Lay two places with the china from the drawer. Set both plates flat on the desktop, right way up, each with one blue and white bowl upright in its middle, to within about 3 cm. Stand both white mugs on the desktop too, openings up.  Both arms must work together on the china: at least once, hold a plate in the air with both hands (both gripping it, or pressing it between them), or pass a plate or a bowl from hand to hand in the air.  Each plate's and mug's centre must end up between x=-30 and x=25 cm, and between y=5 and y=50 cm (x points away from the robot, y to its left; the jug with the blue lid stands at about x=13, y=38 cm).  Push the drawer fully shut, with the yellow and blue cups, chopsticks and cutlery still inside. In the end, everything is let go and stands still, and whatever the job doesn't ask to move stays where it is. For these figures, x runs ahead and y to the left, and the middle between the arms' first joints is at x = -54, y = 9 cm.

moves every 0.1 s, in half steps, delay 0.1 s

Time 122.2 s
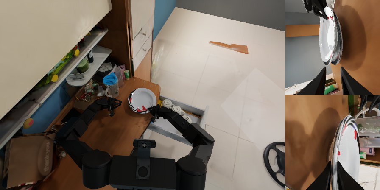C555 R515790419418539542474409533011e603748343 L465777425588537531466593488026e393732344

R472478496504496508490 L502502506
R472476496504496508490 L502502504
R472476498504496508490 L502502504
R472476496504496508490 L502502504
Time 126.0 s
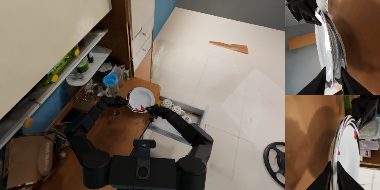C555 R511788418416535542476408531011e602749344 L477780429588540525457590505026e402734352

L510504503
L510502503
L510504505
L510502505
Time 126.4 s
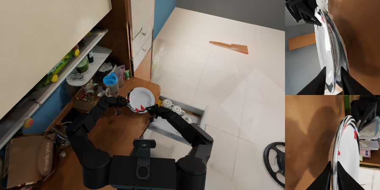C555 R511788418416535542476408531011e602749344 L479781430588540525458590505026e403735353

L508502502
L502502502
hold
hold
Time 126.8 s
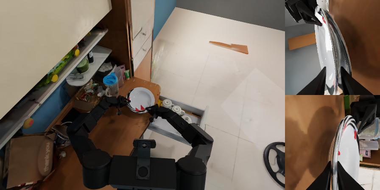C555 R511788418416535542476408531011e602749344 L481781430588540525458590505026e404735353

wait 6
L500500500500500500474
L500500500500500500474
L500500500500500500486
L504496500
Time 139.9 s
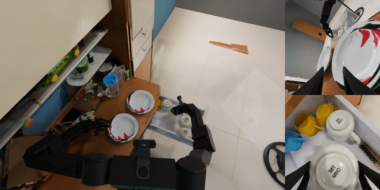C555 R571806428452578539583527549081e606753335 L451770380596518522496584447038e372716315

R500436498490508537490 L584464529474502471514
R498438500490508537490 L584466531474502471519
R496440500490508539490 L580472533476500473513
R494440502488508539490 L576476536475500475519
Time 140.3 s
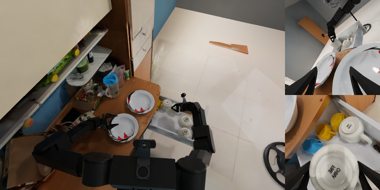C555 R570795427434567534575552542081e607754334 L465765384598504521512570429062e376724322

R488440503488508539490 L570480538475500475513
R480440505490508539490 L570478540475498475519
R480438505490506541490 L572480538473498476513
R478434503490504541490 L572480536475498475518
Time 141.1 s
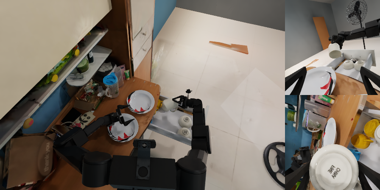C555 R563773428410529532536591519081e603757334 L489761397594482530534524409099e391740335

R482440497490504537490 L574478536473500476500
R478438499490506537490 L574476534473500476500
R466438498492504539490e491512490 L574474536475498475500
R460438496492504541490e489514491 L572474534475498475500
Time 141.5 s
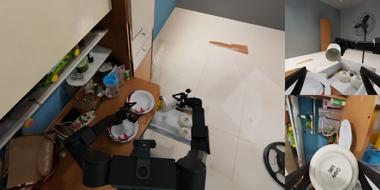C555 R560764428406509534513599507081e602758333 L501759404589474538538497408099e401748340

R461450492490502533490 L572474534473498476500
R473466492497500522490 L549478521487500487500
R469472492499500522490 L545478517489500487500
R476470495496504526490 L543478522485500487500
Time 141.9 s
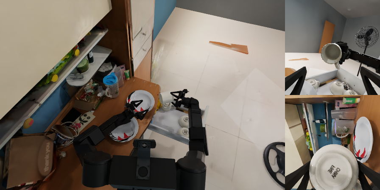C555 R554757428407494535493600499081e599761332 L511756409585470544538476411099e410754343

R476466493497504524490 L549476523485500483500
R479474491501502516490 L543476510493502488500
R486478493501502514490e463526492 L531480512496500492500
R490480495499502516490e461528490 L525480513494500492500
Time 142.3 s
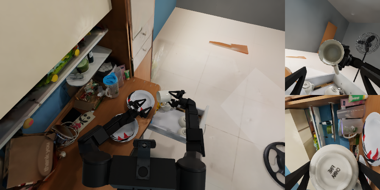C555 R549755428409485538481598495081e595764331 L516755412582468548537464414099e416757345

R486480493501502518490 L531478510493500490500
R485482491501502514490 L534476506495502490500
R494482492501502512490 L530480506496502492500
R496482492503502510490 L525484509496502494500
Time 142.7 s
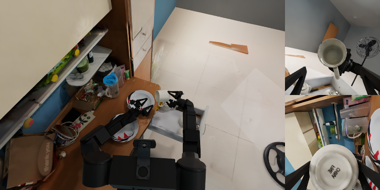C555 R547754428411479539473596492081e590768330 L519754414580468551536457417099e419758345

R492484494503502510490e468518494 L522482507498502494500
R492484492501502512490e463520492 L524480507498500494500
R494484494503502510490 L522480505
R500486492504500506490 L520480499
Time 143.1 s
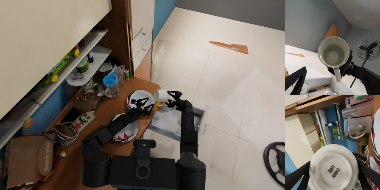C555 R544754428412475540469595491081e586770330 L521754416578468553536453419099e421759346

R510486495 L514482499
R510488495 L514482499
R510488495 L514482499
R510488495 L512482499
R506490496 L508488500
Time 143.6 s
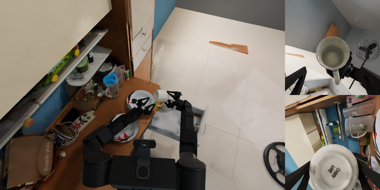C555 R544753428412473540467594491081e585770330 L522753416578467553535453419099e422759346

R504494496 L502494500
L502496498
hold
L502496498
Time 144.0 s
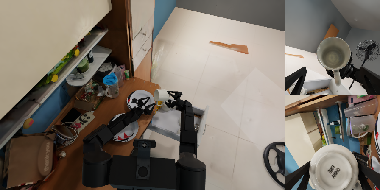C555 R545752427413473540467594492081e585770329 L523752416578467553535454419099e422759347

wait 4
L506498506
L515494509
L529486518
L536488528
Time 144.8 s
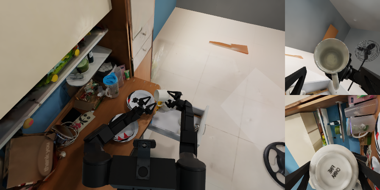C555 R545752427413472540467594492081e585770329 L525750416579466552534454418099e424759348

L540488534
L540490536
L530496530
L521500525
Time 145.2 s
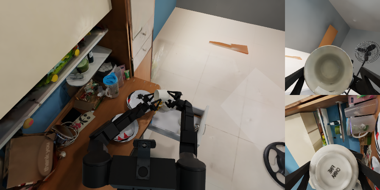C555 R545752427413472540467594492081e585770329 L534746421579465551533454418099e432757353

L507506516
Re490504501 L503508512
Re490504501 L498508508
R496500502 L496508506
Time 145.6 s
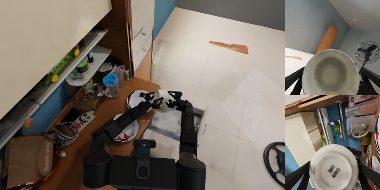C555 R546752427413472540467594493081e584771329 L536745423579466552534454418099e435757355

R490500501 L496508504498498500460
R492500500 L496508504500498500460
R496502500 L498508502500500500460
R496504500 L500508500498500500460
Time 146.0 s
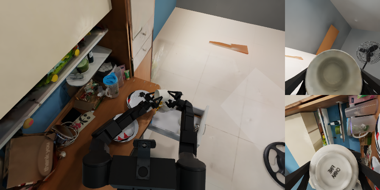C555 R545752427413472540467594493081e584771329 L536746424578466553535454419082e435757355

L500506500498500500460
L500506500500500500460
R498500500500500500520 L500506500
R498500500500500500520 L502506500
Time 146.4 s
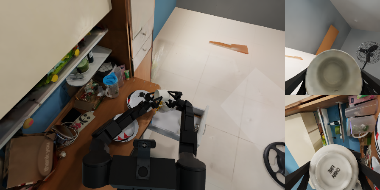C555 R545752427413472540467594493081e584771329 L536746424578466553535454418082e435757355

R498500500500500500519 L500504500
R504502502 L502496496
R508502502 L504494494
R508502502 L504494494
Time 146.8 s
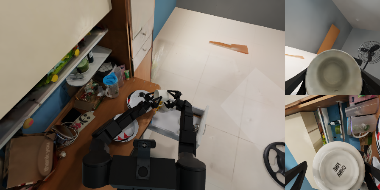C555 R544752427413472540466594493099e583771329 L535748425578467554536453419082e435757355

R506502502 L504494496
R514504497 L502494496
R524508493 L500494496
R543516485 L480496495496500508490
R557522479 L462498496495498516490
R559526481498504494500 L428498498493494522490
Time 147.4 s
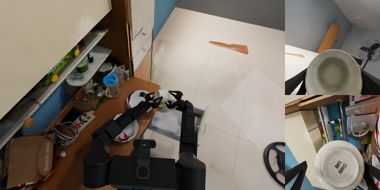C555 R548752425412472538467594493099e585771328 L536747424580471553536453419082e433756354

R551526485499504490500 L404506508492490529490
R535518490499502490500 L414494505495492520490
R528524494499504484500 L424484500497496518490
R528530496503504476500 L426488498493496522490
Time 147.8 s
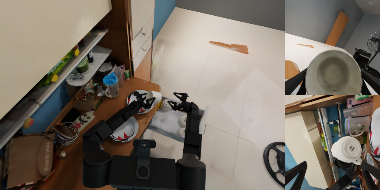C555 R556754423411476540472596495099e590770326 L522751425581490558549456425082e420753351

R526530498503502478500 L424488500495494522490
R518532503500500474500 L414488507497492524490
R511538509500502470500e542474504 L418490505496494526490
R511528511502502474500e544470505 L424484504497494522490
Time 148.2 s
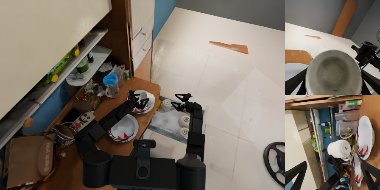C555 R560759423410490542488599499099e595768325 L509754424580509560558460429082e410749348

R513530511502500472500 L420480511497492522490
R509536516502502470500 L418482511495492524490
R503534514500502474500 L422482509497494522490
R505532512502502474500 L420486511497492524490
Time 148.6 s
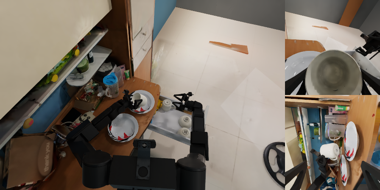C555 R561764426410505542507600502099e601764326 L497756423575526561566466433082e401743345

R509534514504502470500e527474510 L416492511498492526490
R507530514502502474500e525474511 L422490511499494524490
R507534512500502470500 L420498511498492526490
R505536512502502470500 L420502509496492530490
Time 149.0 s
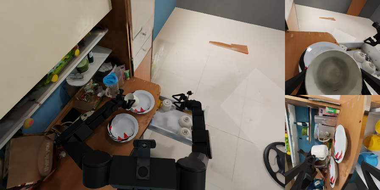C555 R562769428413521545526596505099e604760328 L483758424567541562573474437082e394737342

R500532508502500474500 L426502504496494526490
R503532510502502474500 L422508507496494526490
R507534512504502470500 L420516507494492530490
R505530510504500472500 L424514510496492528490
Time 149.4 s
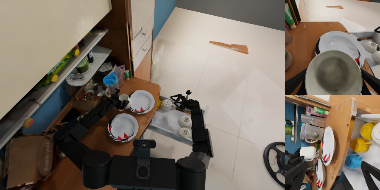C555 R562775430419536547544590508099e606758329 L471762423557556560579484440082e389731340

R503528512504502472500 L427522512495492524490
R503534512504502468500 L423534513496490526490
R500528506502500474500 L427534512495490522490
R500530508504502472500 L435544512495490516490
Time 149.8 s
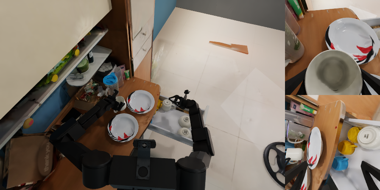C555 R562781432428549549561579510099e606757331 L463768422546567558581495442082e387728339

R503534512508502463500 L443552513497492514490
R495536510508500459500 L454556509497492510490
R493534512508500459500 L464556504496494506490
R489532513508498461500 L474542504498494504490
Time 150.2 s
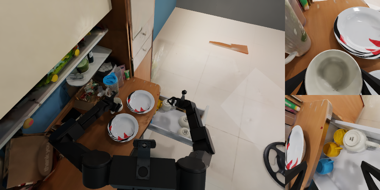C555 R564789435445564553579560510099e606755333 L457775424541570559582500443082e386728338

R487534513508498461500 L476530507498494502490
R485536513508500461500 L484518507
R475536511508498461500e471508518 L484514507
R469536512508498463500e465510520 L484510505498496502519
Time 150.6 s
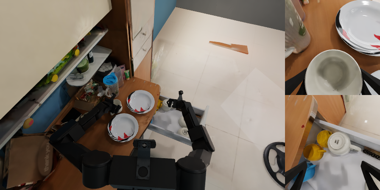C555 R566797438467575558594533510099e604754336 L456780424540570559583500444082e387730338

R469536514508498465500 L486508503498496502519
R477542511504498468500 L486508503498496502518
R483542515502500474500 L486508503
R487542515501500482500 L486506503
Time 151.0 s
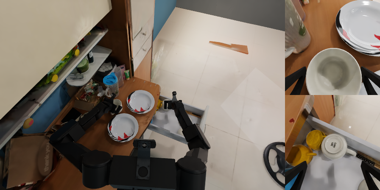C555 R563803441485576563599509512099e599755339 L456780424540570559583500444099e387730338

R485542513499500490500 L488504501
R492530508498500494500 L486494493
R496522506 L481482483
R496510504 L479470475
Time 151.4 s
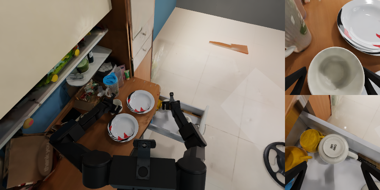C555 R561809443490577563599504511099e594755342 L454780424539571559584500445099e386729337

R494506502 L478460471
R492504500 L488462473
R490506499 L493470476
R492504500 L495480482
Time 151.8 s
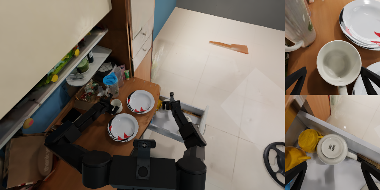C555 R562809443491577563599503511099e594755343 L450775420538571559584500446099e383727334

R494504500 L495484484
L495482484
L493480484
L493480484
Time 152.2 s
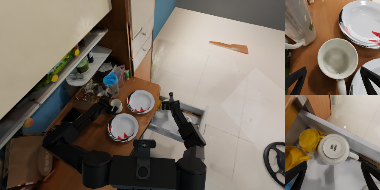C555 R561810443491577563599503511099e593755343 L449773418538571559584500446099e381725332

L495482482
L495484486
L497486488
L499488490
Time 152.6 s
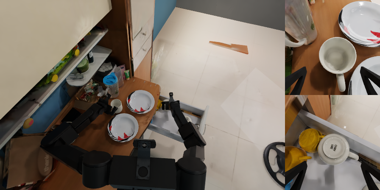C555 R561810443491577563599503511099e593755343 L448772417538571559584500446099e380724330

L499490490
L500492492
L498492492
L500492492
L500492492
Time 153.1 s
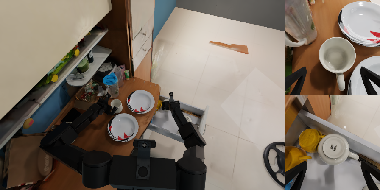C555 R561810443491577563599503511099e593755343 L448771416538571559584500446099e380724330

L500494496
L500496498
hold
hold
